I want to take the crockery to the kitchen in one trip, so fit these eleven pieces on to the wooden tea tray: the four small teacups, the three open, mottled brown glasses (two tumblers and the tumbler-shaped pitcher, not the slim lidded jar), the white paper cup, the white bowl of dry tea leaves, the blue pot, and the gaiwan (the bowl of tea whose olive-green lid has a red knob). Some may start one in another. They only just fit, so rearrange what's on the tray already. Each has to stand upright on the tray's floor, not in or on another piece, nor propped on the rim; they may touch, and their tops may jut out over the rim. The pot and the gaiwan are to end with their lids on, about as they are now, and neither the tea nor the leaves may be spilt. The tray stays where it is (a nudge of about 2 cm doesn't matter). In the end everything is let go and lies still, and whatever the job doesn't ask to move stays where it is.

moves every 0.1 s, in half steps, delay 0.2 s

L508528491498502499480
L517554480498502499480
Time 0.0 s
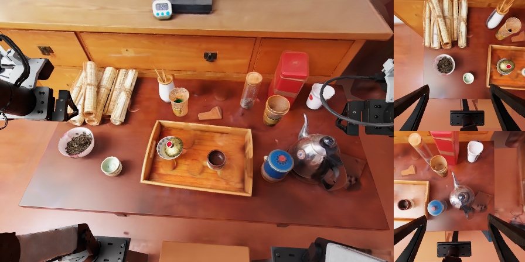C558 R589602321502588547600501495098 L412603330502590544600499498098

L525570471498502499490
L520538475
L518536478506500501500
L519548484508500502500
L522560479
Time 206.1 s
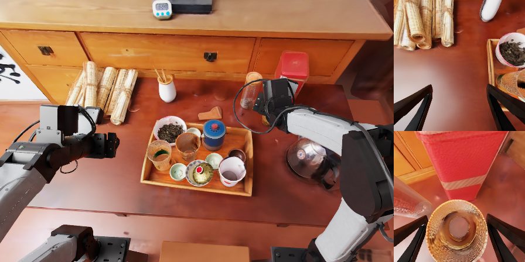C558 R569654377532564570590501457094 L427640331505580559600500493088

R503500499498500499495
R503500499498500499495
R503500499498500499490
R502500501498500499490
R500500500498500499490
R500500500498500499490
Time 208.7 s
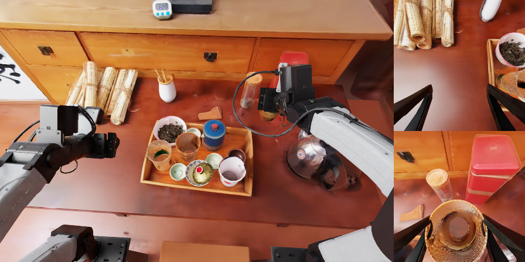C558 R557633368501565576600500498078 L427640331505580559600500493088

R440434461510446503500
R440434461510446503500
R440432461511444505500
R440430461511444505500
R441426462513444506500
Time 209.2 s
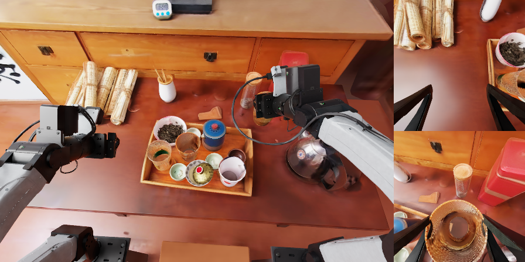C558 R549631362480568571596500527078 L427640331505580559600500493088

R440422464515446507500
R441414466518446509500
R440406468522444511500
R438400471523444512500
R438400471523444512500
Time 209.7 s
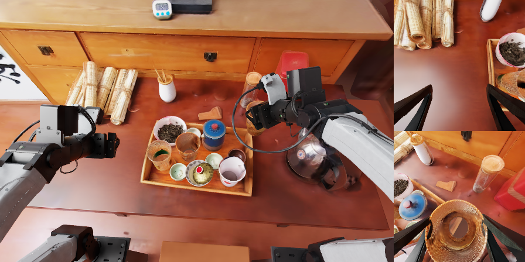C558 R542632353462572557585503553078 L427640331505580559600500493088

R437406469522444514500
R444428477522452514500
R450444486521462512500
R459452491519470511500
R464462497516478512500
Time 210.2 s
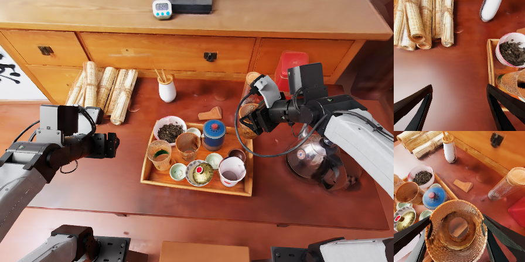C558 R535629349447570548569503572078 L427640331505580559600500493088

R468472499513482510500
R471482498508486510500
R474490496506488509500
R474490496506488509500
R474490496506488509500
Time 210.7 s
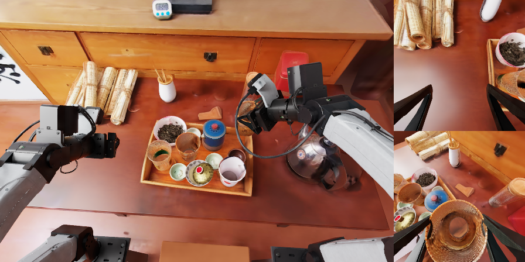C558 R534629350445568549566500575078 L427640331505580559600500493088

R474486496506488509500
R475480494506488509500
R475476492506488509500
R475472492506488509500
R475472492506488509500
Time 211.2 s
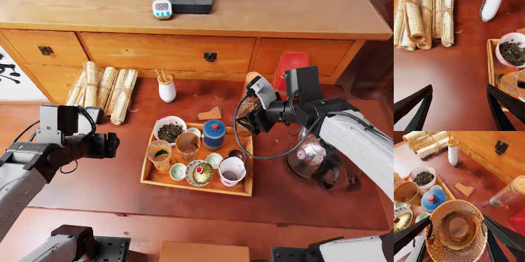C558 R533631351445567549566500575078 L427640331505580559600500493088

R475472492506488509500
R475472492506488509500
R475472492506488509500
R475472492506488509500
R477474491506490509500
R483476494505492508500
R490480497504496505500
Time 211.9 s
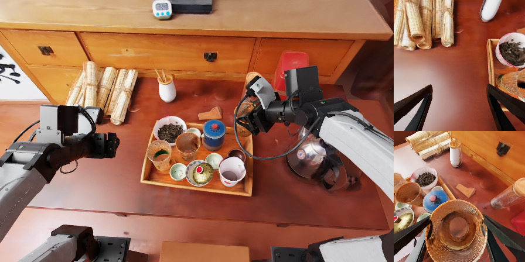C558 R532631351442566548564501577078 L427640331505580559600500493088

R495482497
R497482498
R497482498
R497482498
R497482498
R497482498
R497484498
R497484498
R498484499
R498484499
R498484499
R500484500
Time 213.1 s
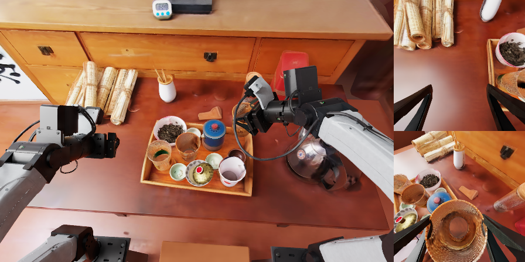C558 R531630350440565547563502578078 L427640331505580559600500493088

R500484500
R498484499
R497498498
R495512497502500501500
R498526496
R501536491
R501538494
R501540494
R500542496
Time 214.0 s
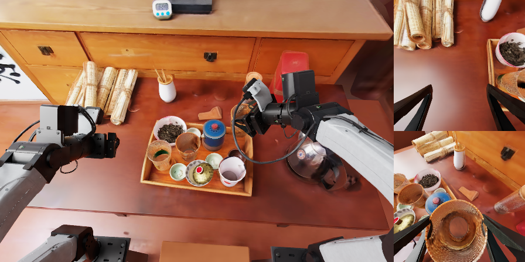C558 R530633350439563548562501578078 L427640331505580559600500493088

R500544496
R500548496494500499500
R502552497494500499500
R502556497492500498500
R503558495492502498500
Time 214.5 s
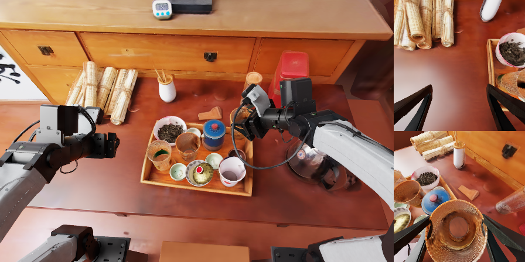C558 R530637350439562549562499578078 L427640331505580559600500493088

R503556495492502498500
R503556495492502498500
R503546495492502498500
R503544495492502498500
R502542497492502498500
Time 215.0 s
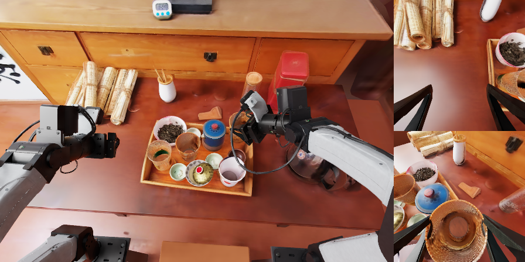C558 R530644350439562549562500578078 L427640331505580559600500493088

R502542497494502499500
R503542495492502498500
R503542495492502498500
R502540497494502499500
R502540497494502499500
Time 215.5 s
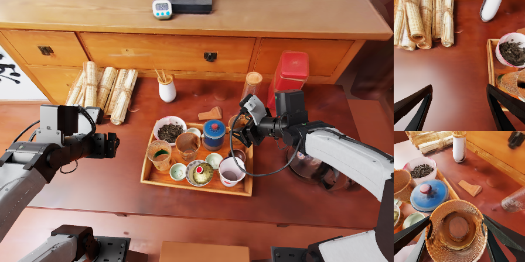C558 R530647350439562549562499578078 L427640331505580559600500493088

R503538495492502498500
R503532495492502498500
R503526495492502498500
R503526495494502499500
R503524495494502499500
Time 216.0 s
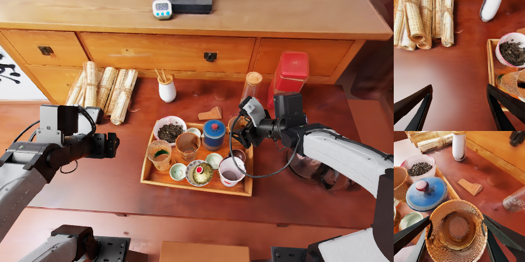C558 R530649351439562549562499578078 L427640331505580559600500493088

R503526495494502499500
R503524495492502498500
R503524495492502498500
R503524495492502498500
R503524495492502498500
R503524495492502498500
R503524495494502499500
R503522495494502499500
R503516495
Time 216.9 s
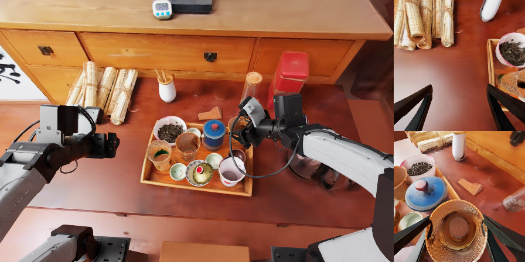C558 R530650350439562549562500578078 L427640331505580559600500493088

R501510498
R501510498
R501510498
R503510499
R503510499
R503510499
R503510499
R503510499
R503508499
R503506499
hold
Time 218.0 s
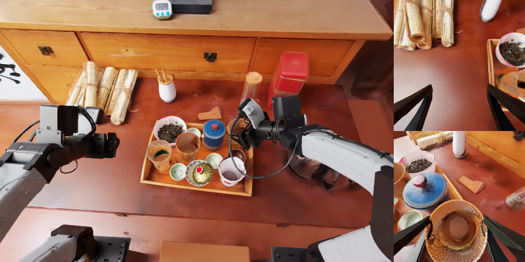C558 R530652350439563548562501578078 L427640331505580559600500493088

R502502501498500499514
R503502499498500499512
R502502501498502499506
hold
hold
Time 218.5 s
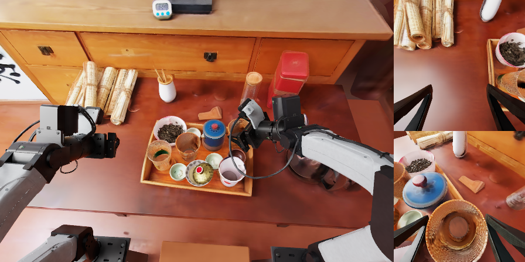C558 R530652350439563548562501578090 L427640331505580559600500493088

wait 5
R500454512506500501500
R496406521512500503500
R499374525517502503500
R503362518518504504500
R525388506513514501500
R542418500507524500500
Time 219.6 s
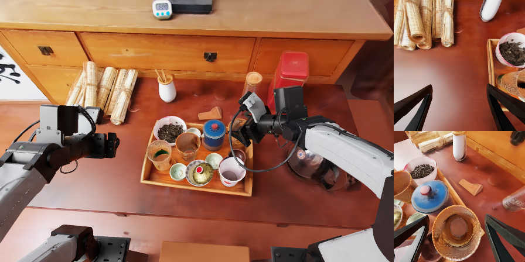C558 R529641351439564548562501578090 L427640331505580559600500493088

R557440499503534499500
R564448502503538499500
R575456504501542498500
R577466500499544497500
R578478498499544497500
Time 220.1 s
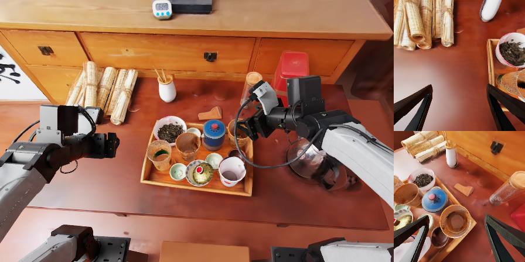C558 R537631349448565556574501567090 L427640331505580559600500493088

R578484496497544498500
R581496491495546497500
R580504488492546498500
R580508488493546496500
R581506486493546496500
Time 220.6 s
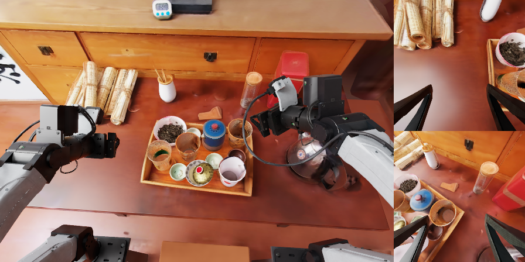C558 R548627348464567565588501547090 L427640331505580559600500493088

R561506488495534497500
R558506489495532497500
R556506489495530497500
R557506488495530497500
R546502490498522496500
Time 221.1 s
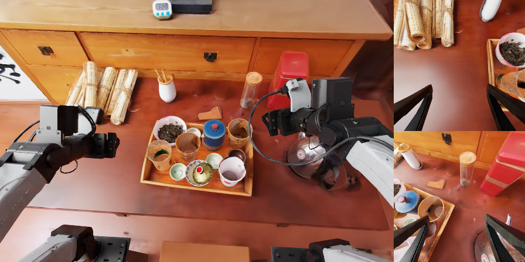C558 R557628347478570568596502529090 L427640331505580559600500493088

R541502490499520497500
R540502489499518497500
R541504487499520497500
R539506486498518496500
R539508486497518498500
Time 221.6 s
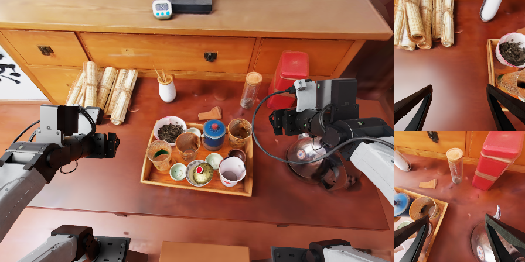C558 R562628346485571569598502519090 L427640331505580559600500493088

R538506488497518498500
R532504489498516496500
R525502490499512497500
R521500492501508498500
R519500493501506498500
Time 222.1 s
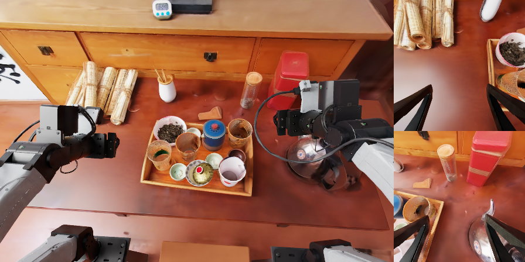C558 R565629345490573568599502513090 L427640331505580559600500493088

R519500493501506498500
R519500493501506498500
R519500493501506498500
R519500493501506498500
R519500493501506498500
R514502492
R510504495
R505504499
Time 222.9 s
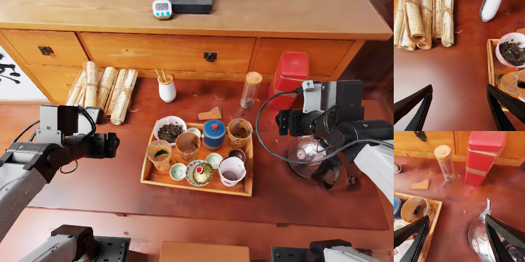C558 R567628345492572569599501511090 L427640331505580559600500493088

R503502499
hold
hold
hold
hold
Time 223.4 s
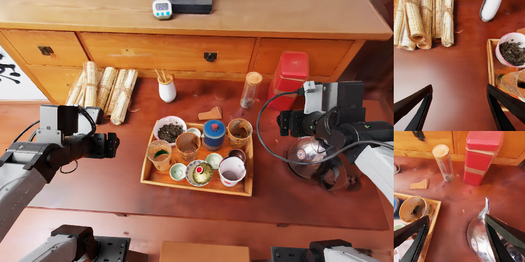C558 R567629344492572569599501510090 L427640331505580559600500493088

hold
hold
hold
hold
hold
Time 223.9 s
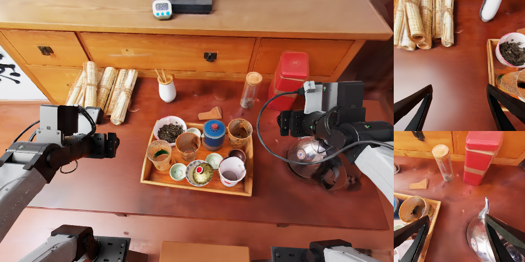C558 R567629344492572569600501510090 L427640331505580559600500493088

hold
hold
hold
hold
hold
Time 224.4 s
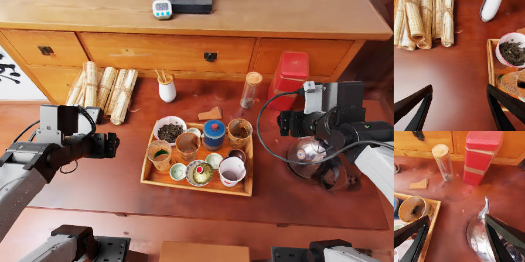C558 R567629344492572569600501510090 L427640331505580559600500493088

done
